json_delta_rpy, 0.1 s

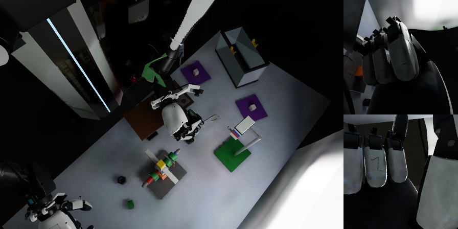R 410 -292 74, 35 69 -63, -89 45 0, 43, tips 39 102 69, 40 34 75, 23 74 8, 39 72 -5, 53 72 -17. L 424 165 110, 46 10 -88, 78 -51 35, 1, tips 32 -86 67, 31 -58 69, 19 -74 9, 32 -73 -5, 47 -73 -20. Camera 541 -50 857, -27 23 -93, 65 76 0

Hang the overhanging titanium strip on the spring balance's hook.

{"right": {"grip": 0.50}, "left": {"position": {"x": 3.8, "y": 6.2, "z": -2.5}, "rotation": {"roll": 3.7, "pitch": -0.8, "yaw": 0.1}, "grip": 0.00}}
